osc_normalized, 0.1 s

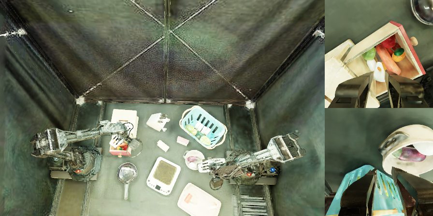R 25 -247 82, 39 10 -91, -25 97 0, 24. L 128 250 119, 4 15 -99, -83 55 5, 20. Camera -210 6 1259, 43 1 -90, 3 -100 0

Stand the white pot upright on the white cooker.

[0.024, 0.009, -0.052, 0.000, 0.000, 0.000, 0.25, 0.004, 0.002, 0.001, -0.002, -0.005, 0.001, 0.38]
